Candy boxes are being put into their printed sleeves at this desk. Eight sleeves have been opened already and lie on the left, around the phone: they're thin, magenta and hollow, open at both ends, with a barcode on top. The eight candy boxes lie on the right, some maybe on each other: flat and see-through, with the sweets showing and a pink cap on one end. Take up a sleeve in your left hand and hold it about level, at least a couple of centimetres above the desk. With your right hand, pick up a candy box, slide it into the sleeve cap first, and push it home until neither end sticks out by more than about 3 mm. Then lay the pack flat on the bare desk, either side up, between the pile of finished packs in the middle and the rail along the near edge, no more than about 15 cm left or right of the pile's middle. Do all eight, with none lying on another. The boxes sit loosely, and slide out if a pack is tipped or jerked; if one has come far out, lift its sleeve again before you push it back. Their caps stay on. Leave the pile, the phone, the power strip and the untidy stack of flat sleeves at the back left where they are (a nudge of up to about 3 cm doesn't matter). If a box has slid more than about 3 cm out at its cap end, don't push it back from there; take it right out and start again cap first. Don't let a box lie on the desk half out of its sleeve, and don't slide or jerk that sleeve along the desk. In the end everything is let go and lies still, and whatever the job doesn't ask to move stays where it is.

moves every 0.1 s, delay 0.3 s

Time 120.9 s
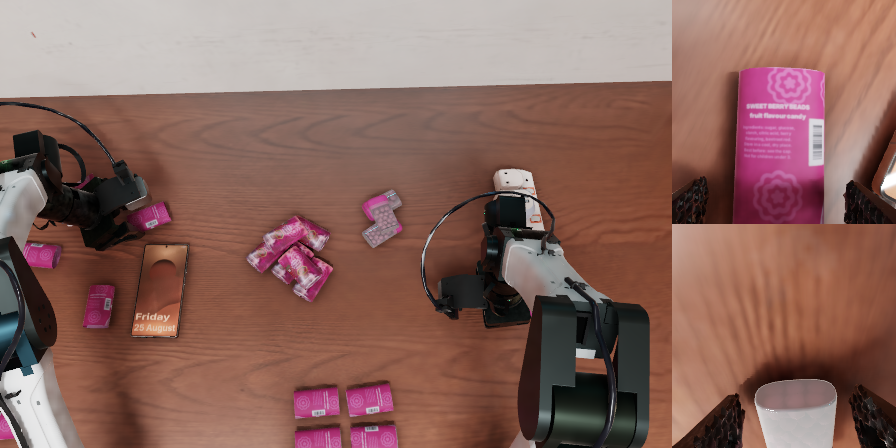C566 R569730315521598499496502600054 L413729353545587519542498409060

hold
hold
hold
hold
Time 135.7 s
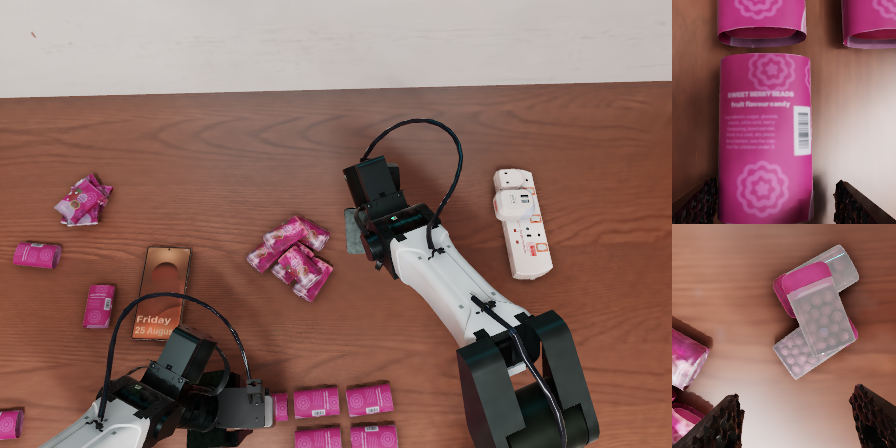C566 R517709344495587549600501509055 L467729273548588502505499400051

R504507506510479502500 L446485535502462492505
R498513500507482502500 L439491536502457492500
R493521494502486501500 L436495536501455491500
R493528491498490501500 L435496536501454491500
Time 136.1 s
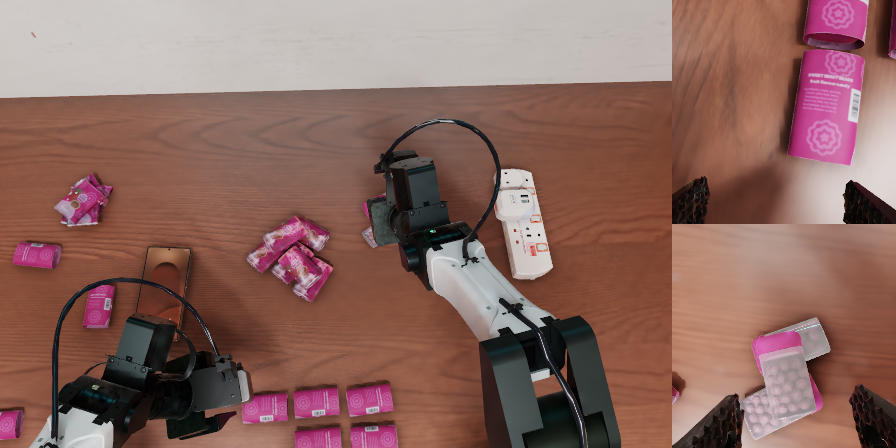C566 R523707352486576563597500523055 L461720279551585513522502402059

R494528490496493500500 L433497535501452492500
R495526489495495500500 L431499533500451493500
R496521490496496500500 L427494537502449493500
R496517491496497501500 L423490541504448493500
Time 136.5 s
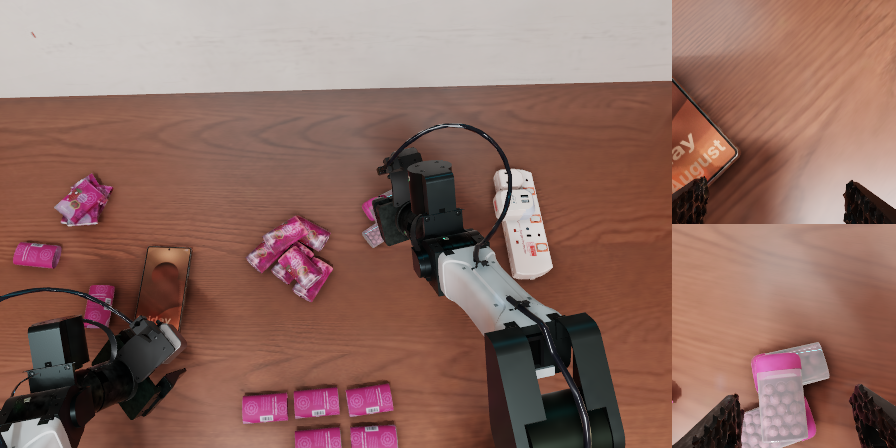C566 R524707355476569568594498534055 L438718292543580543567504426060

R496518491496497501500 L437498532502454493500
R497518491496497501500 L451505523499461493500
R497515493496498500500 L469509512497473495500
R498509496 L478509506498481498500
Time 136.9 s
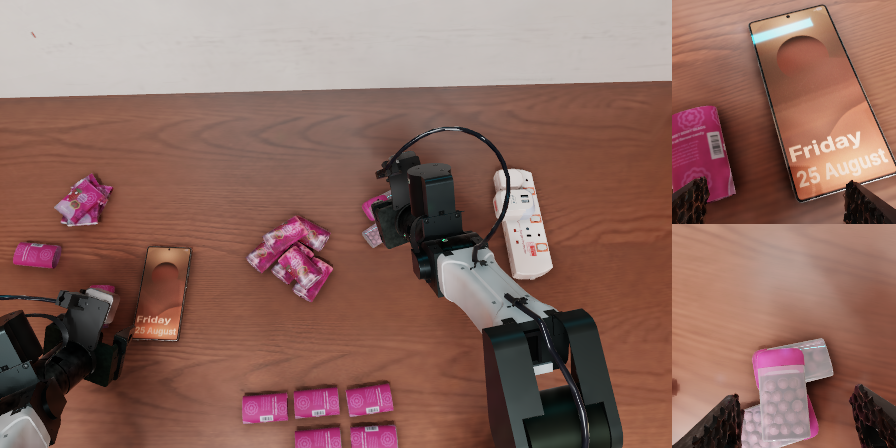C566 R523709354475570567593498536055 L413716306517572567596503473060

R499503498 L484503504499488500500
R499501499 L489503501498492500500
R499501499 L492503500498495501500
L493502500499496501500
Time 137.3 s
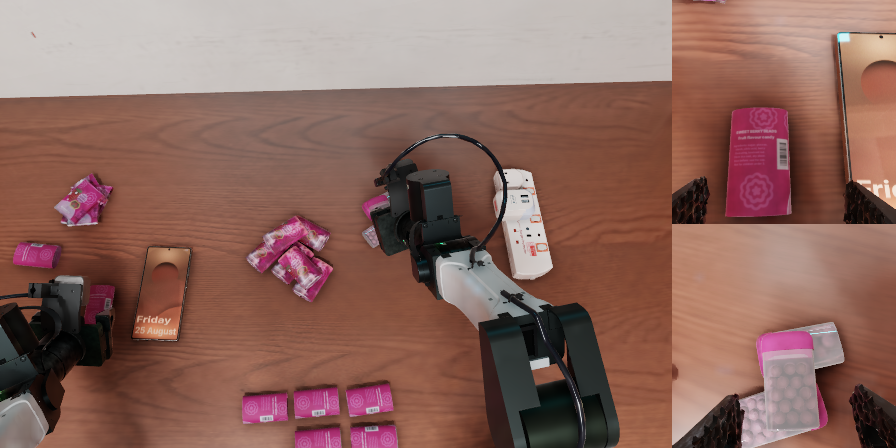C566 R523713352474572564593500538055 L405718310504572569600498496060

L493501500499496501500
L493501500499496501500
L493501500499497501500
L495500501
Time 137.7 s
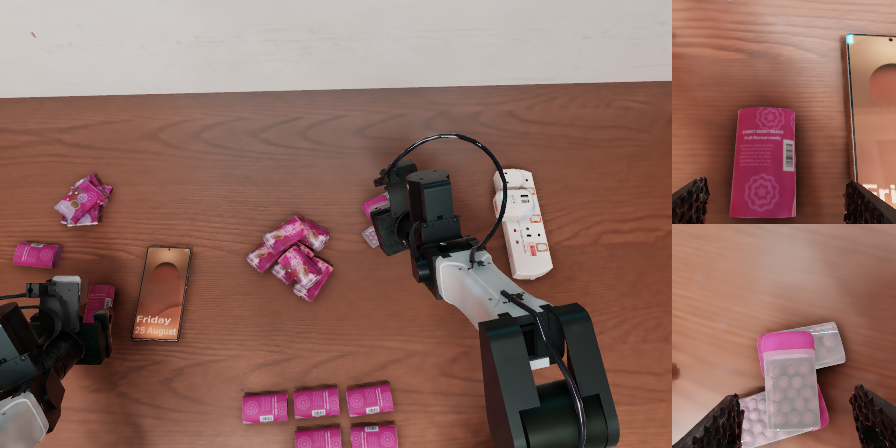C566 R523713352474572564592500538055 L405719310503572569600497499060

L496499501
L498498502
L499497502
L499497502
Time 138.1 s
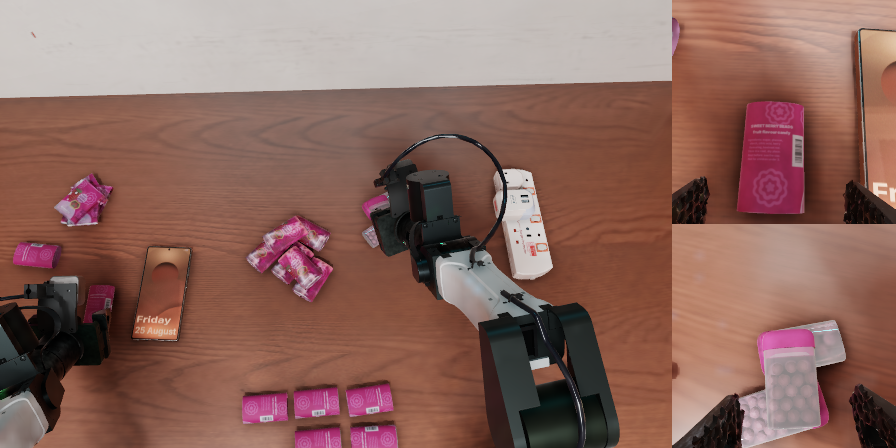C566 R523713352474572564592500538055 L403720309501573568600498501060

L499497502
L499497502
L500497503
L500498502
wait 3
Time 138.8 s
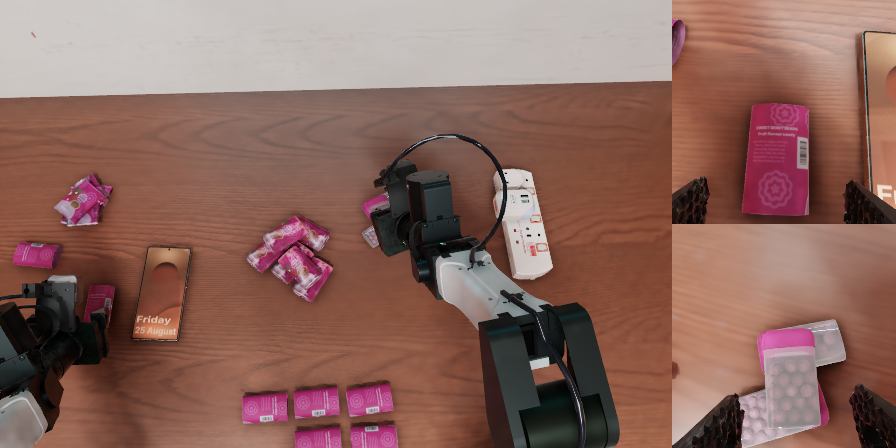C566 R523713352474573564592500538055 L403719309500573568600498502060

R497507500500501501500 L503507501500503501500
R493514499500503501500 L504514501501506501500
R492522498500503501500 L505522500501507501500
R492527495499503501500 L508530495499507500500
R501525496499501500500 L507533489496503498500
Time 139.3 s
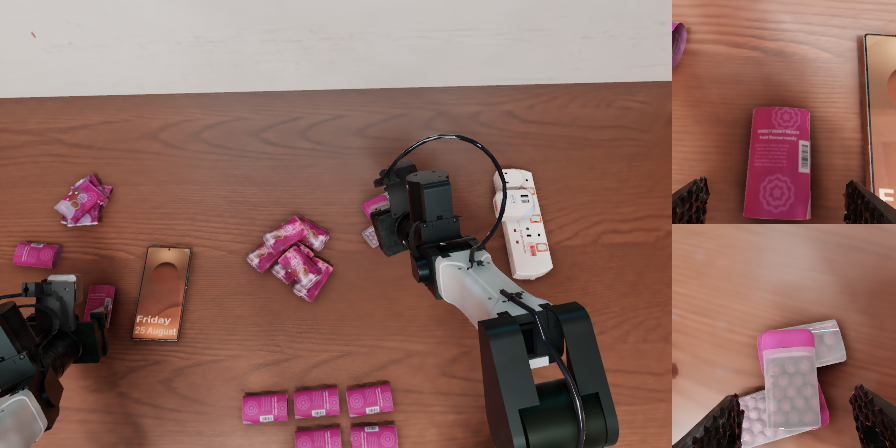C566 R523714353474572564593500538055 L402719310499572569600499502060

R508520498499500500500 L505532487495499497500
R507511499 L504521489497498498500
R505505500 L504514489497498498500
R502501499 L504510489497499498500
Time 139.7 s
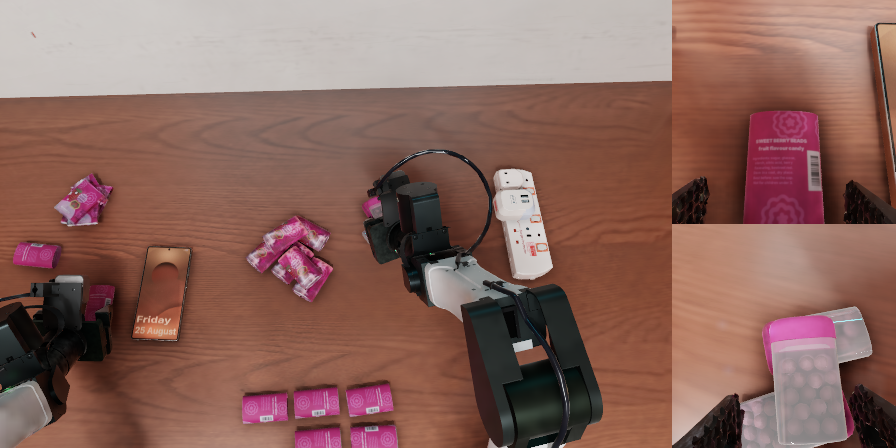C566 R521722352474572564593500537055 L402726312501571570600500499060

R501500499 L504509490497499499500
L504509490497499499500
L504509490497499499500
L503507492
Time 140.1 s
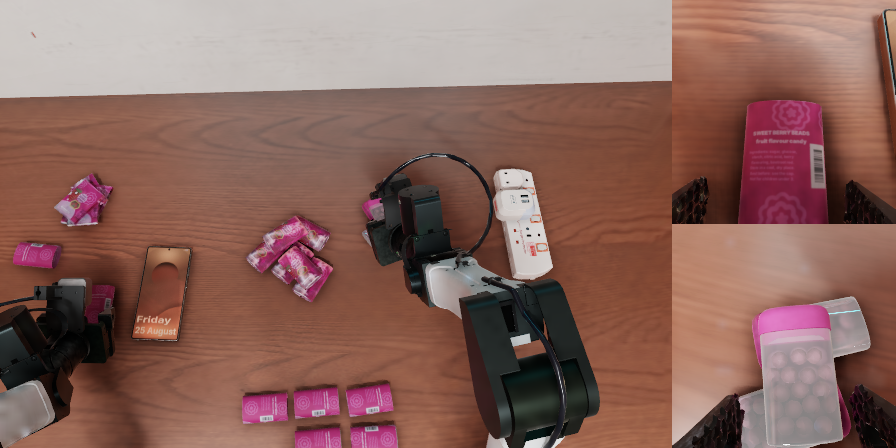C566 R522724352475573564593500537055 L402728312501571570600500499060

L502504495
L501502498
hold
hold
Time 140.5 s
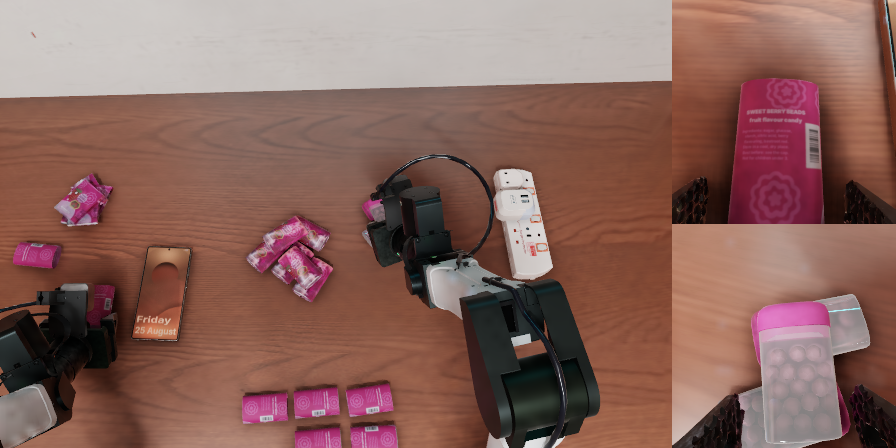C566 R522724352474572564593500537055 L402730310501573569600499500060

hold
R500499501500500500476 L501500500500500500477
R500499501500500500476 L500500500500500500477
R500494501501500500488 L498492505502500501489
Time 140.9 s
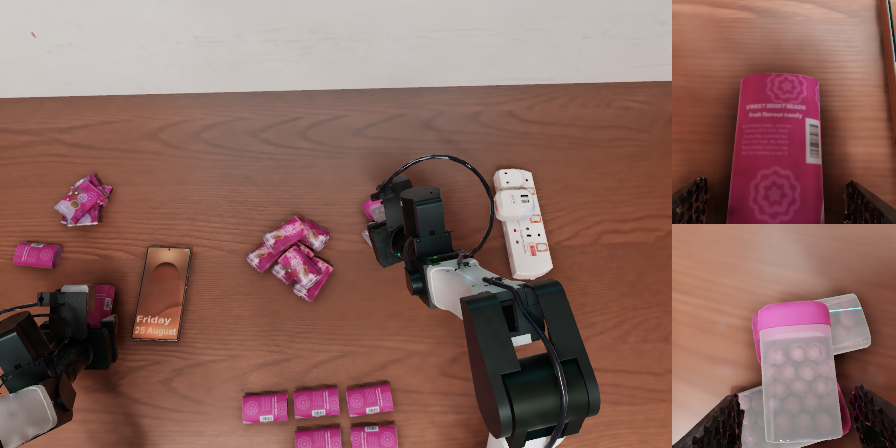C566 R522724352474572564593500537055 L402730310501573568600499500060

R500489500 L495484510504500501495
R499475502503498500500 L505474510504506502495
R497461505505496500500 L514464510505511503495
R493464486504484500506 L533460506507523503505
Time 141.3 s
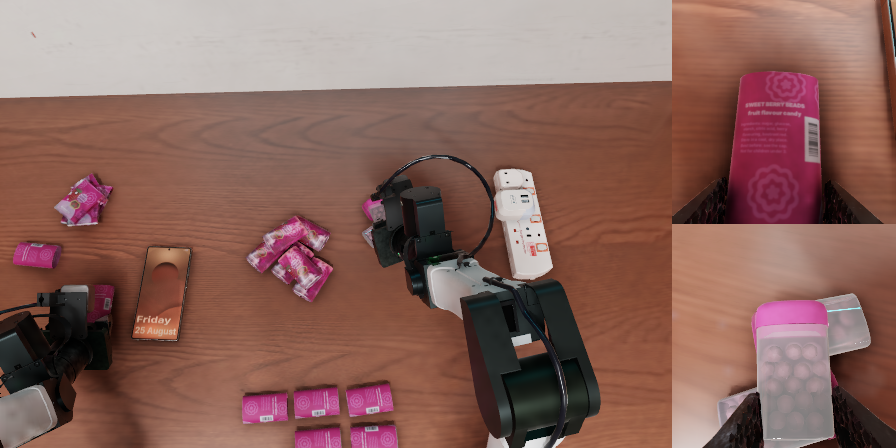C566 R522724352474572564593500537035 L402730309500573568600499501042

R490469468504473501500 L550459504509533503500
R485476451504461501500 L568464498509543502500
R480485440503453501500 L578467495510549502500
R475485439505447502500 L582468492511553501500
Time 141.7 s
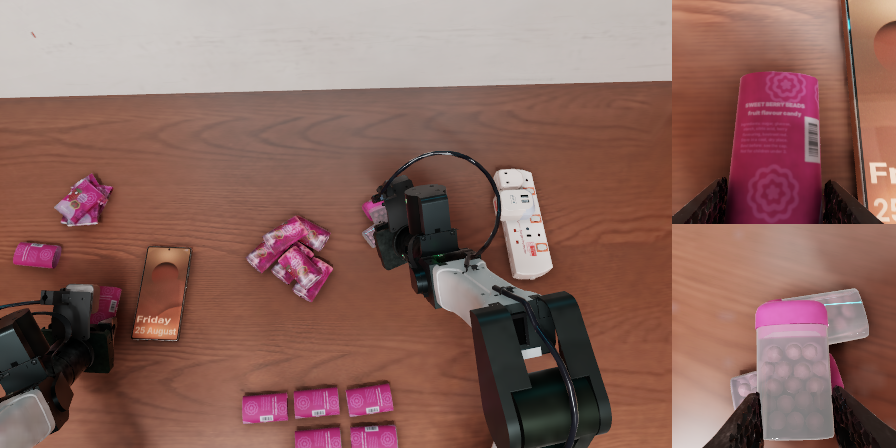C566 R523720348470574560590501544035 L408725307508575565600497491042

R474482439507445503500 L583468491512553500500
R473476445511443504500 L584470489511553499500
R474471451515443505500 L584473487510553498500
R472474457516446507500 L583474485509552497500
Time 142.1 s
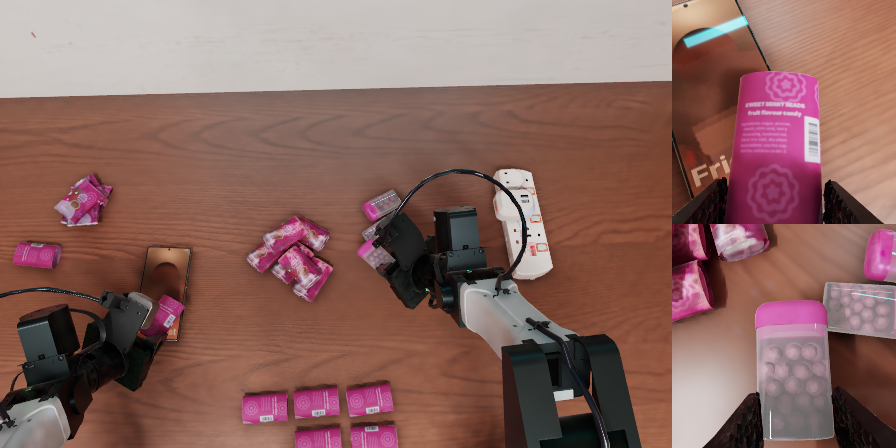C566 R521719327448577537564506577035 L432721302538575553585495447042

R470477463517450508500 L583477483507551496500
R472486472514465507500 L572479486507544495500
R474493480511478505500 L561480489507538494500
R475494486506489504500 L533492494505522496500
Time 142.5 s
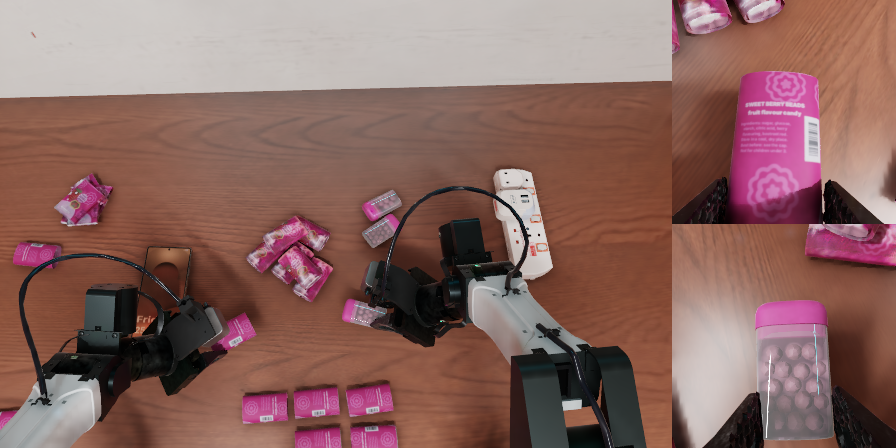C566 R516717306434575502516512598035 L459717297562574526544495410042

R475495485502495503500 L512502499503509498500
R481491490501498503500 L502502502502503498500
R488490494
R493491497 L502499498
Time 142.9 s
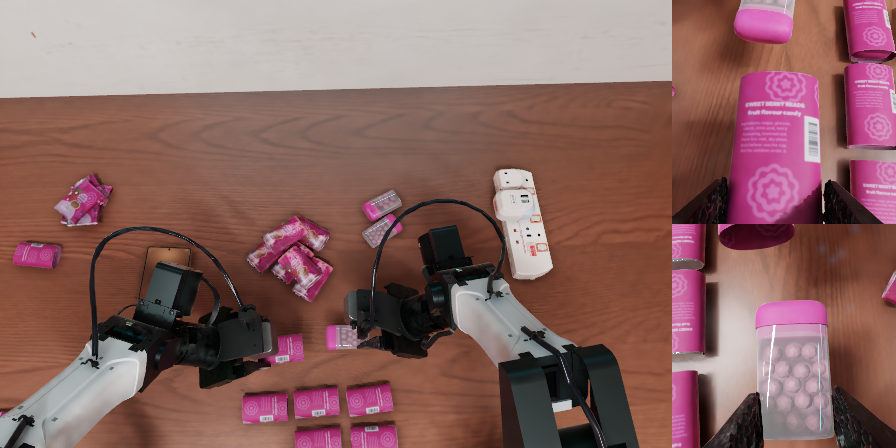C566 R509717299432573492492503600035 L474715294568573506512496401042

R494492497 L503498498501502498500
R494492497 L503498498501502498500
R494492497 L502498497
R495493498 L502497498
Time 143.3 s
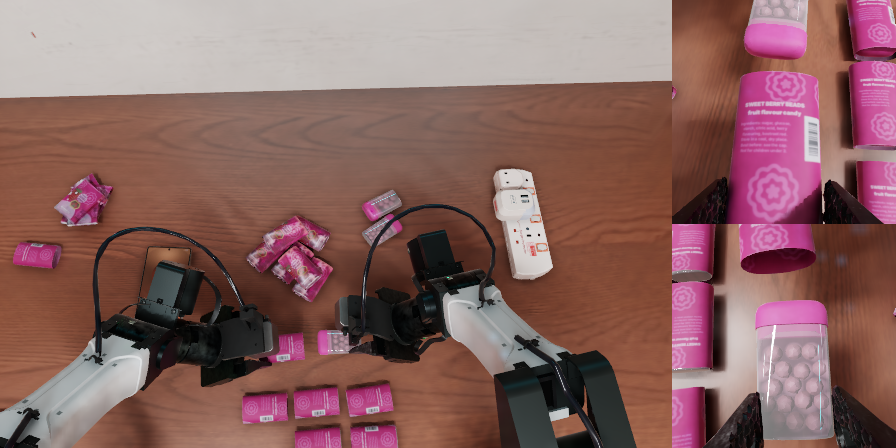C566 R507716298432573492491502600035 L475716294568573506512497401042

R496496499 L502497499
R498498499 L502498499
L501498500
hold
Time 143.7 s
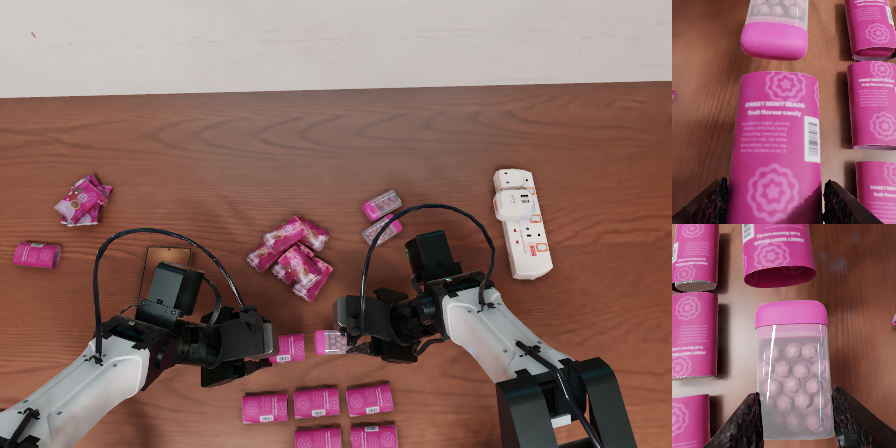C566 R506715297431572492491502600035 L475716294568573506511497401042

hold
R498500499
R496500497
R494500496
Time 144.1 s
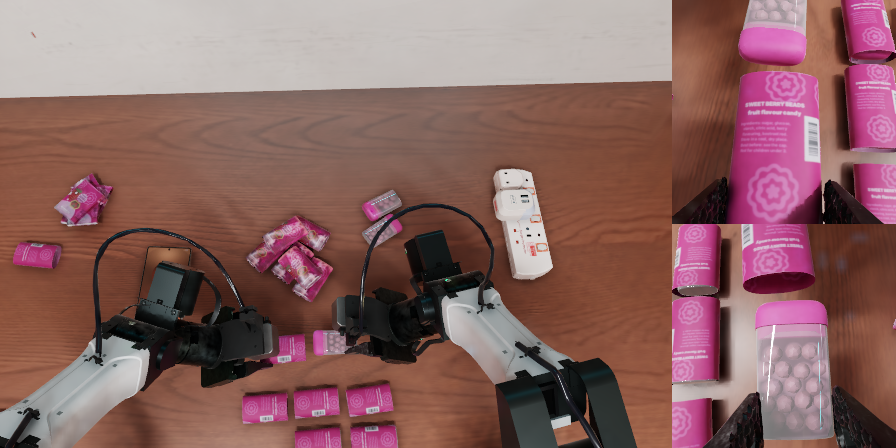C566 R505714297430571492491502600035 L475716294569572505510497401042

R493501496
R490501497
R488501498
R487501499
R488502500
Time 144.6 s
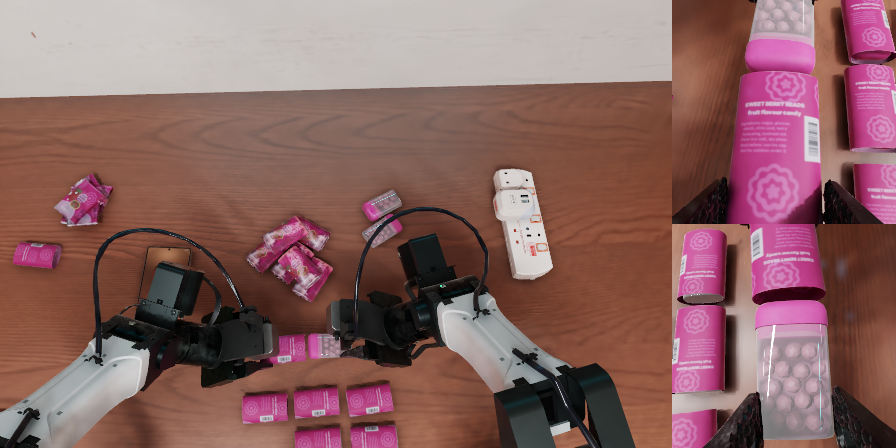C566 R503714296430571492490502600035 L475716294569572505510497401042

R492502500
R497502500
R498501500 L501498500
R498500500 L501498500
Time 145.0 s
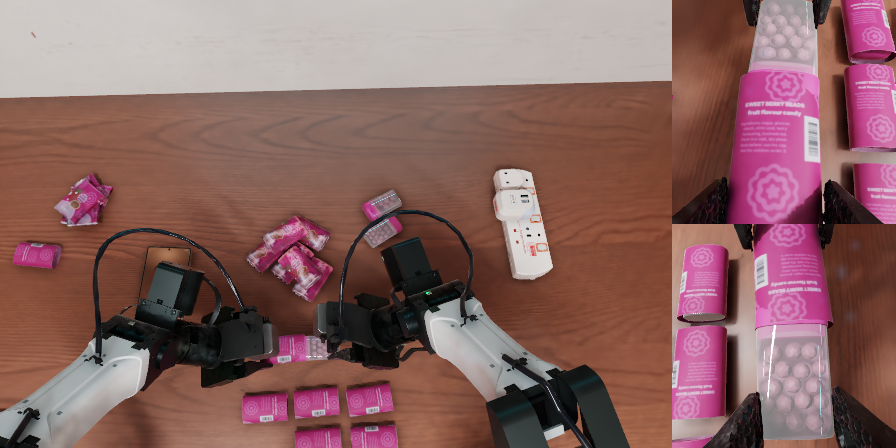C566 R499714295430571492490501600035 L475716294569572505511497401042

hold
hold
hold
hold
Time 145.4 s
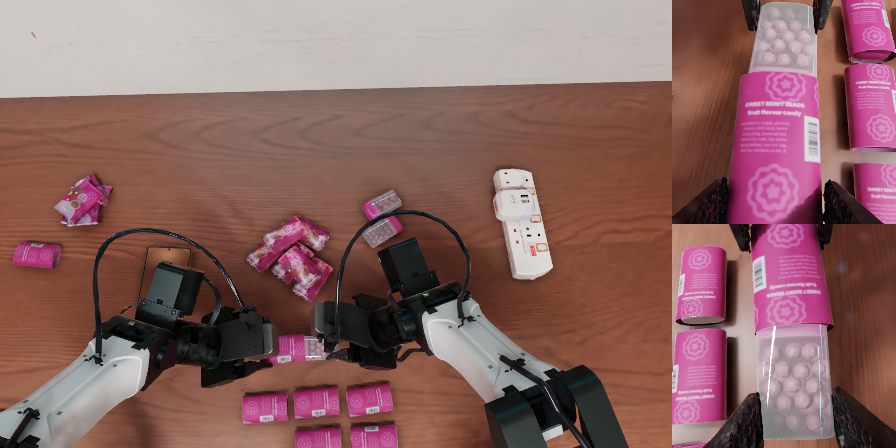C566 R498714295430571492491502600035 L475716294569572505510497401042

R489500505501498499500
R478499509502497499500
R478499508500497498508
R484502506498498497500
R493502506498500497523
R497502506499501498523
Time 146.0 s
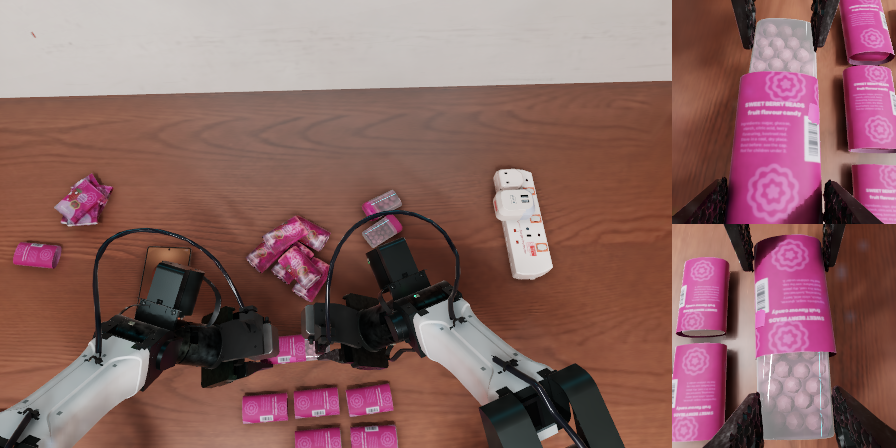C566 R495714295430571491488501599035 L475716293569572505510497401042

R518502506500501499512
R538502504501500500500
R535506505501501502460
R521510505503500505460
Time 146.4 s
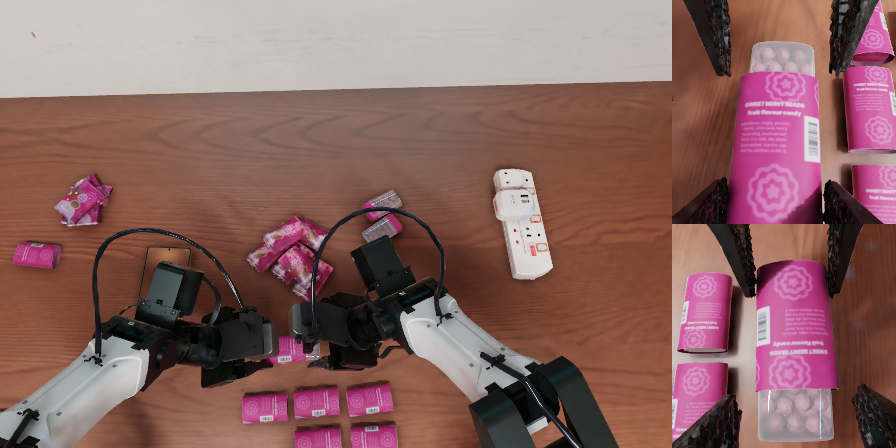C566 R491713294431572489486503599057 L475716293570572505510497401042

R501510498501499505481
R492510494497500505500
R486510494496501501500
R480511494495501498500
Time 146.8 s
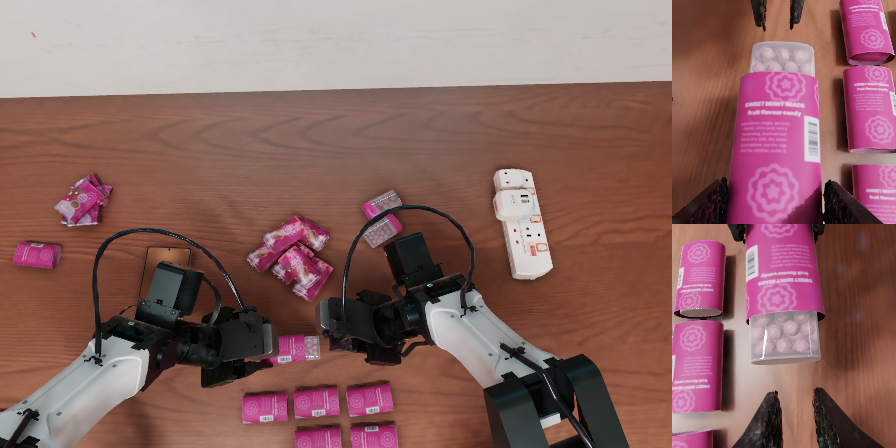C566 R499715296429570491489502599018 L475716294569572505510497401042

R483512494494501497500
R489514495493503496500
R494509500496503496500
R495503502499503497500
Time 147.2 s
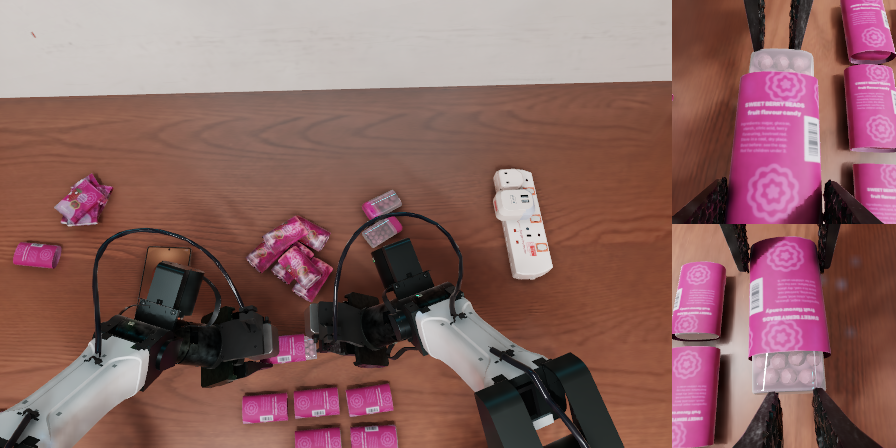C566 R494715295426567491487499599018 L475716294569572505510497401042

R498503503499503497500
R500503503500502497500
R502503503500502497500
R502503503
